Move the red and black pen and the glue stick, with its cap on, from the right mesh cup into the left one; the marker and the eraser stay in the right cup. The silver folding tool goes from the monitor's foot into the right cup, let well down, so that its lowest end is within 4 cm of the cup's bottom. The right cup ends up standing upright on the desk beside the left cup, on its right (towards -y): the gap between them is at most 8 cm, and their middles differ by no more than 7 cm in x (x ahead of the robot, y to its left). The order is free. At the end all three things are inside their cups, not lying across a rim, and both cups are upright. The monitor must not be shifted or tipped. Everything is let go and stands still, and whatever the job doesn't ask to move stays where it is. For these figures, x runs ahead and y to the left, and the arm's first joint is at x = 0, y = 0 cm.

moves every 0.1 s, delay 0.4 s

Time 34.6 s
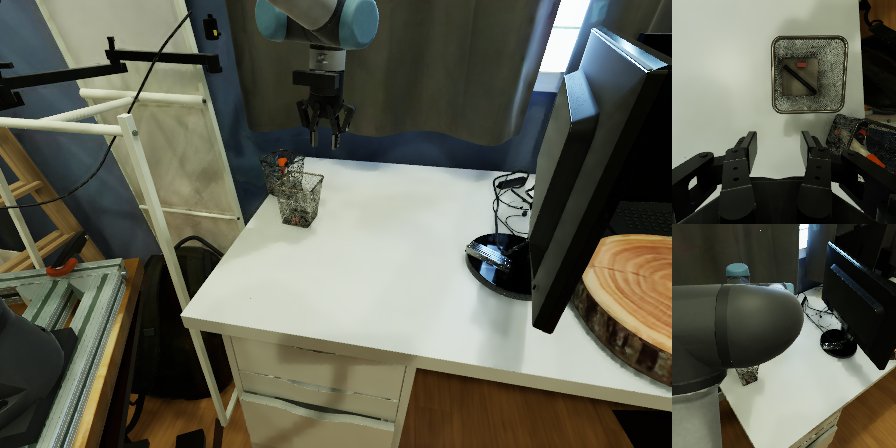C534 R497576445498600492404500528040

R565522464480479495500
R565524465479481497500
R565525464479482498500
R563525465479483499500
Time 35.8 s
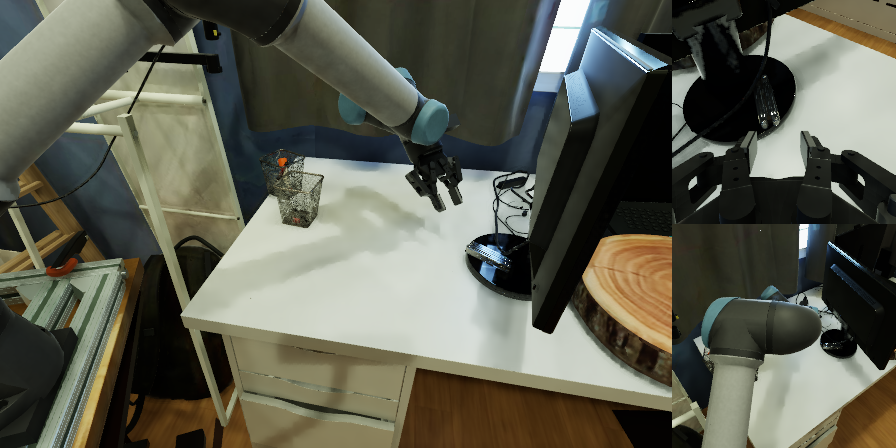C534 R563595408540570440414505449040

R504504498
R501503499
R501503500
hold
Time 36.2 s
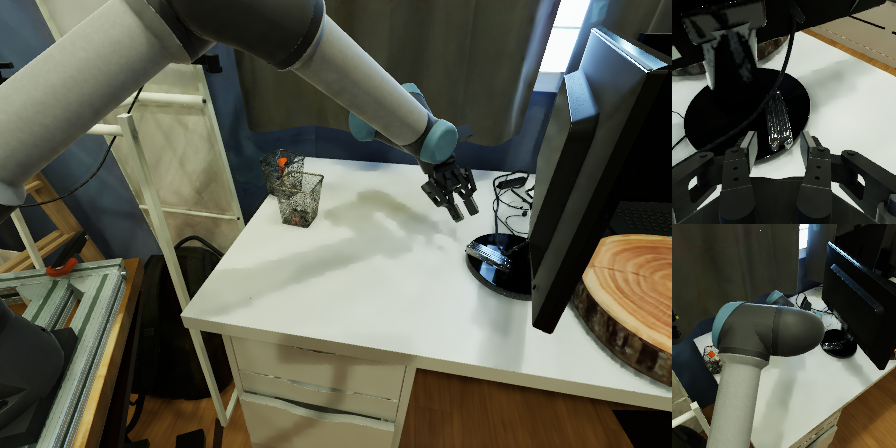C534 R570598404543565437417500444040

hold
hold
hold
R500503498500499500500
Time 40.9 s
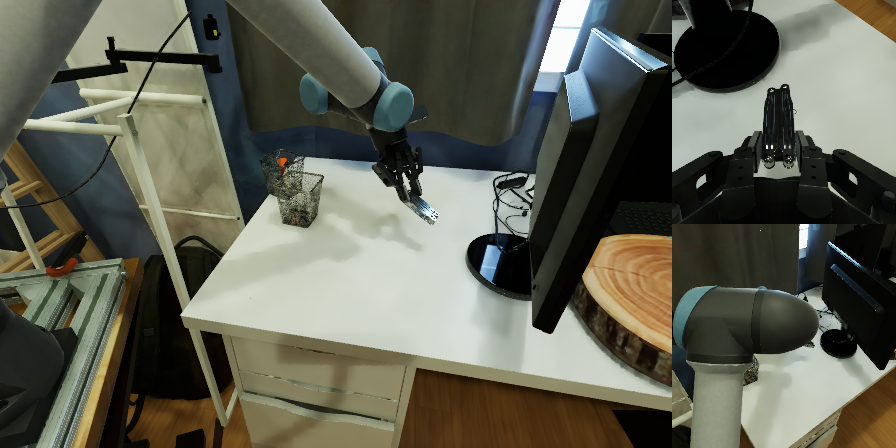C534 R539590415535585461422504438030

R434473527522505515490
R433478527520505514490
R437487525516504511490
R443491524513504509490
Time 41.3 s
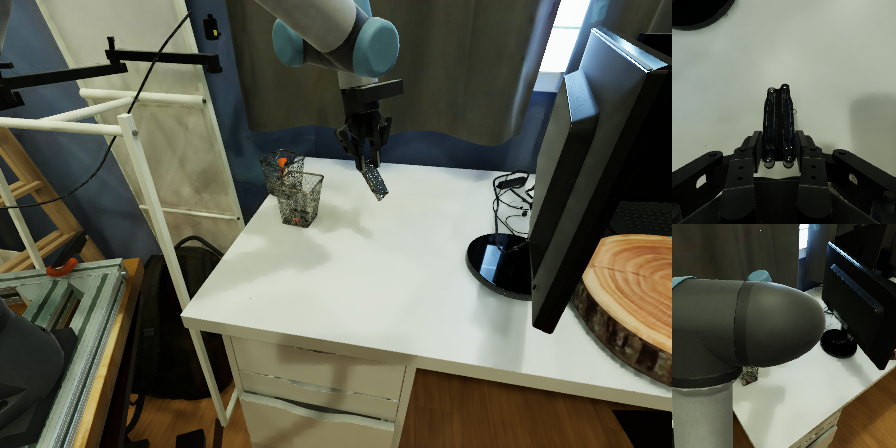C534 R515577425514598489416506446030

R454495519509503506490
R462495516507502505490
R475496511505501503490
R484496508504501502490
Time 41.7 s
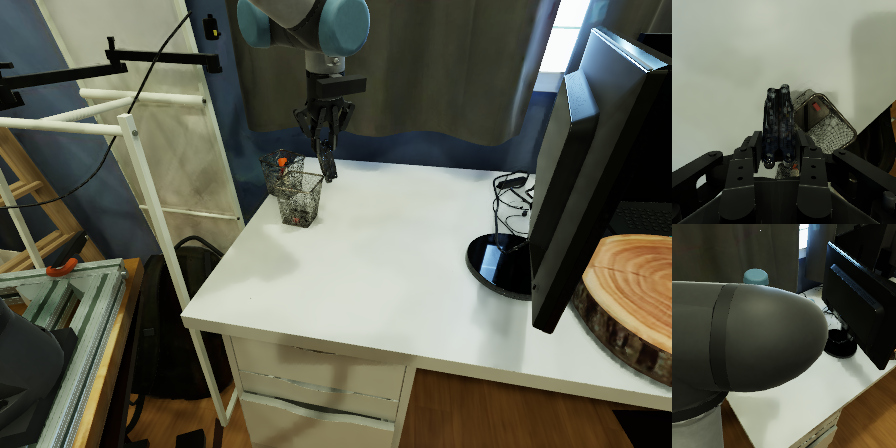C534 R491572434496599512412502452030

R493496504
R498496502
R500495501
R501495501
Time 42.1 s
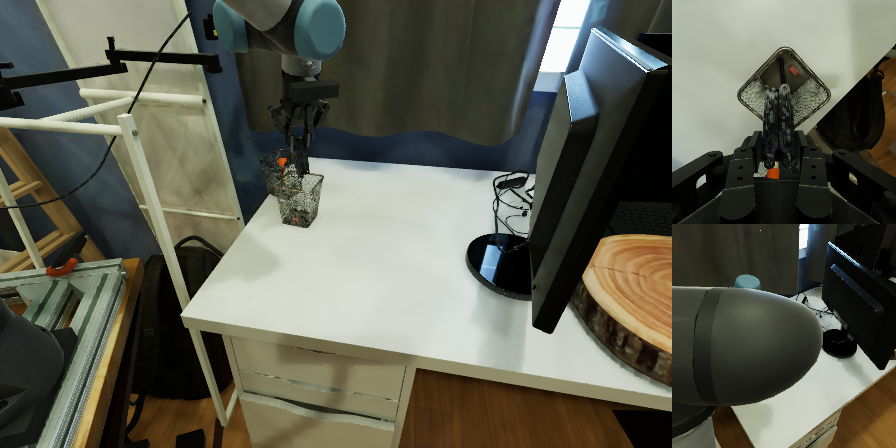C534 R478572439489597520411499455030

R501496501
R501496501
R501497501
R500498500
hold
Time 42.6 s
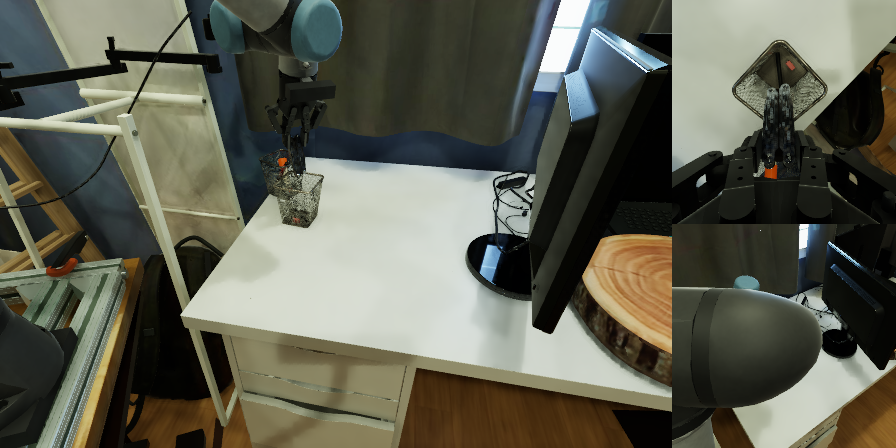C534 R477572439489597521411499455030

hold
hold
hold
R500505500
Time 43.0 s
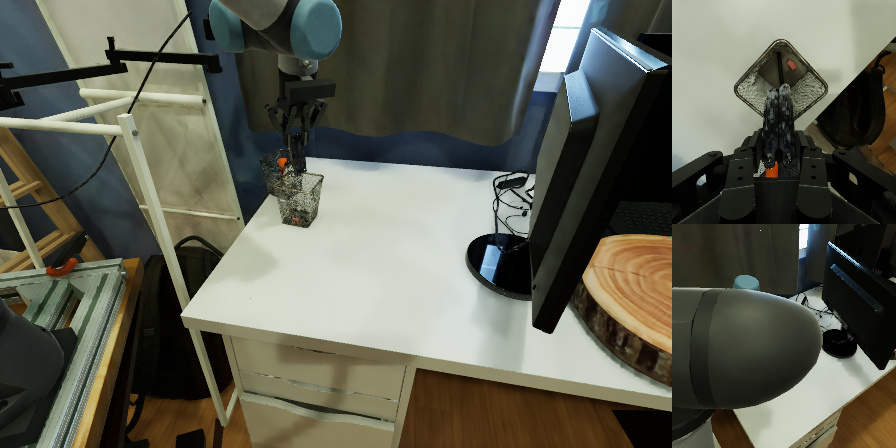C534 R477571439489597522411500455030

R500510499
R500524498
R500535496
R501540496
R501536496
R501531496
R501529496
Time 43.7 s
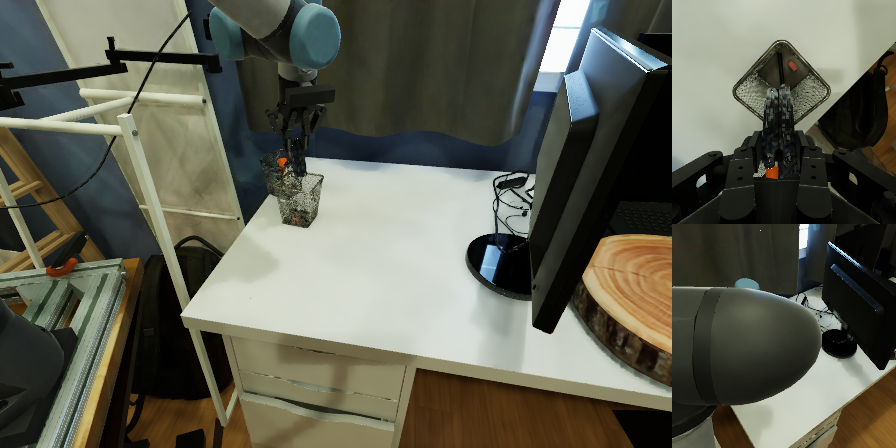C534 R477575439490597522411501455030

R501528496
R501528496
R500523496
R500518497
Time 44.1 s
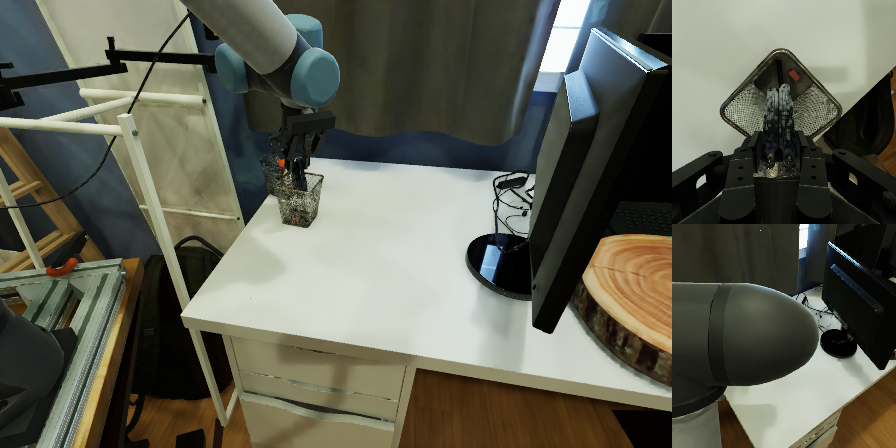C534 R478587438490597522411501455030

R500511498500499500514
R500507498500499500507
R500504498499500500507
R500503498
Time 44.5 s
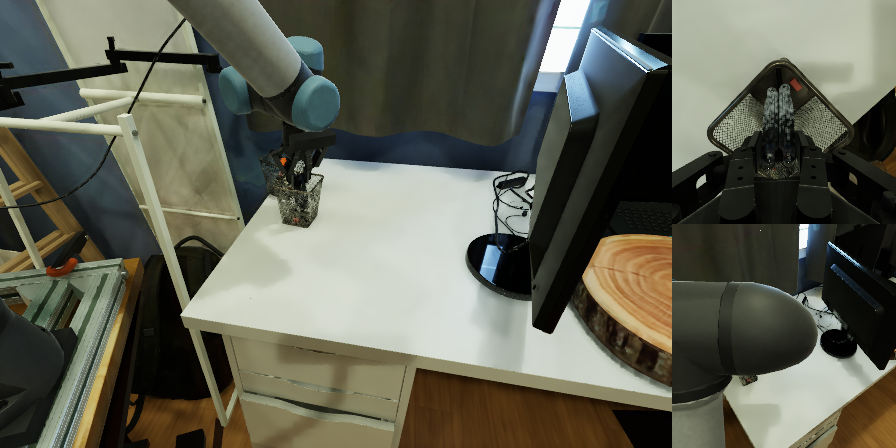C534 R478595438490597522411501455030

R500503498
R500502499
hold
hold
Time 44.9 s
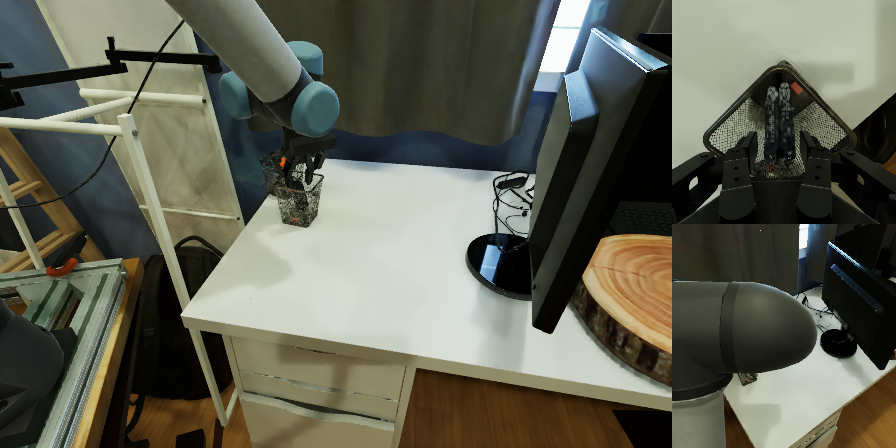C534 R478597437490597522411501455038

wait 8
R501496499
R501491498
R502480497
R503471497
R503462498501500500540
R503459499501500500540
R502453502501500499540
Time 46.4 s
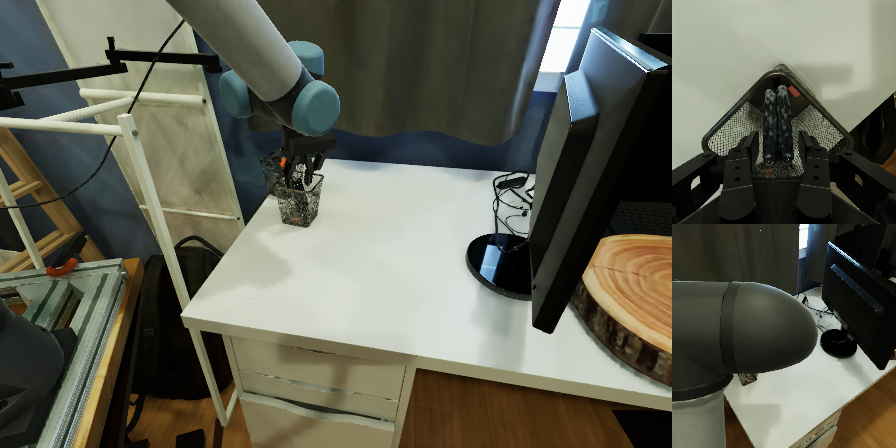C534 R478596436490597521411500455037

R501450503501499499535
R501453504501499499522
R501460503501499499510
R501472503
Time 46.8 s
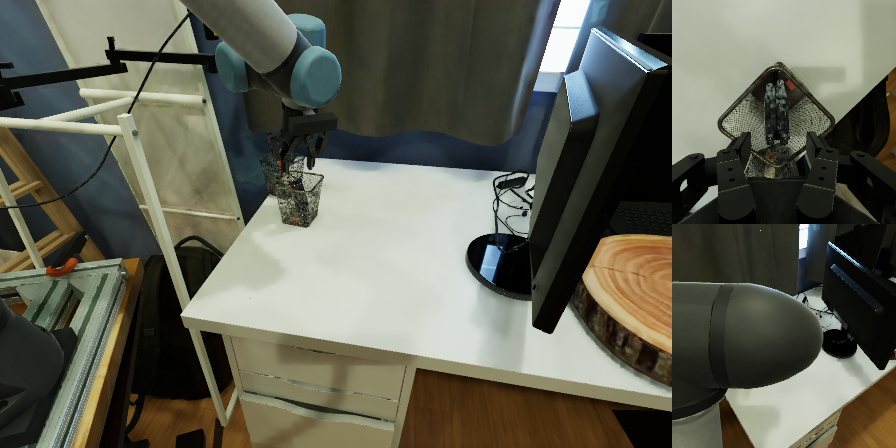C534 R478584435489597521411499455057

R501480503
R500489503
R501493503
R500495502
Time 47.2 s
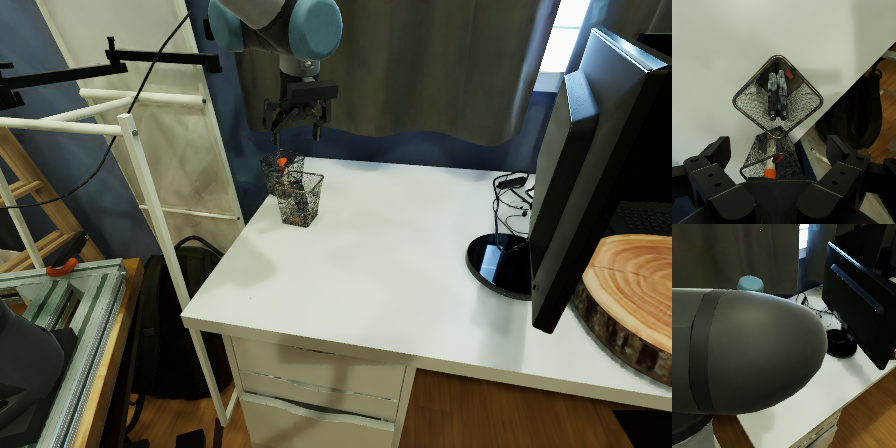C534 R478570435489597521411500455085

R500495502
R500496502
R500496502
R500497501
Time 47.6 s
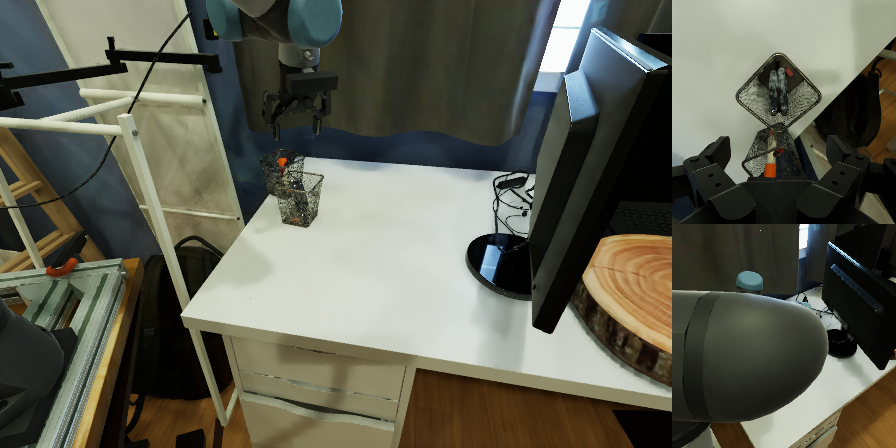C534 R478567436489597521411500455085

R500498501
hold
hold
hold
hold
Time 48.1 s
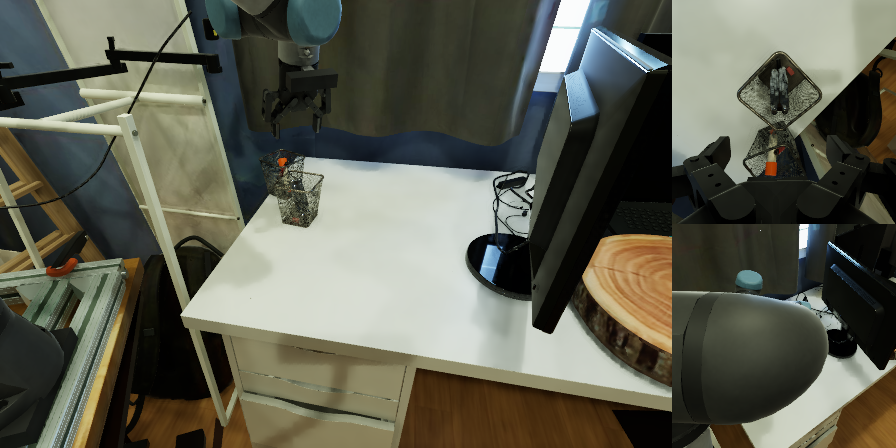C534 R478566436490597521411501454085

hold
hold
hold
hold
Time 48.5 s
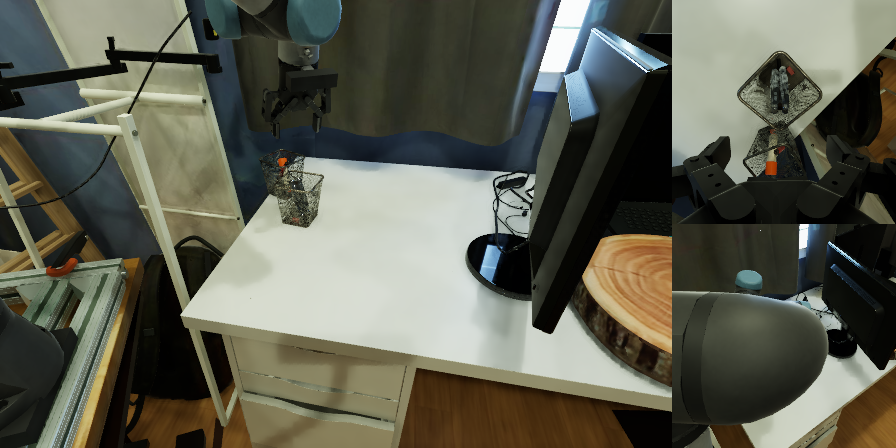C534 R478566436490597521411501454085

hold
hold
hold
hold
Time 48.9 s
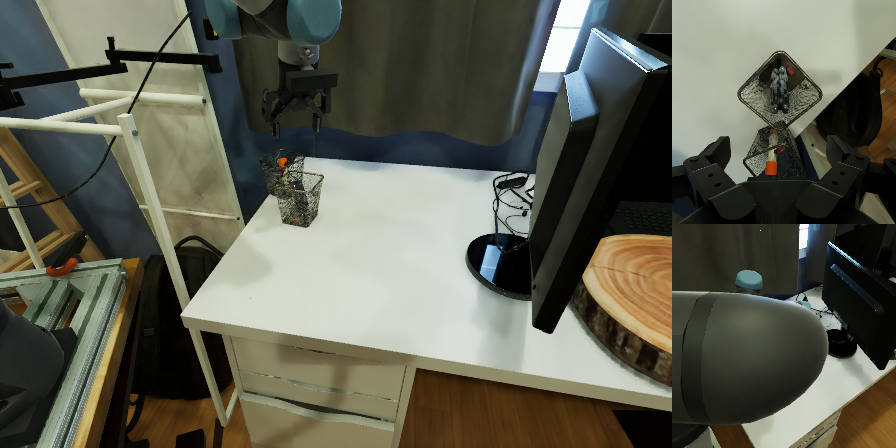C534 R478566436490597521411501454085

hold
hold
hold
hold
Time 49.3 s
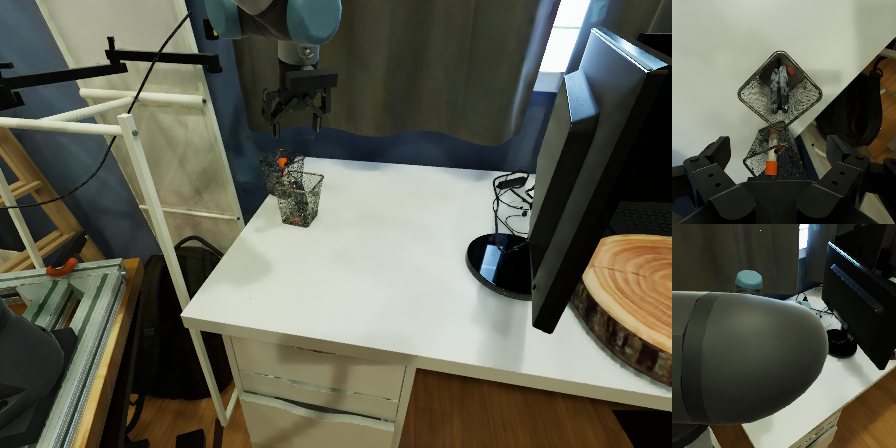C534 R478566436490597521411501454085

done
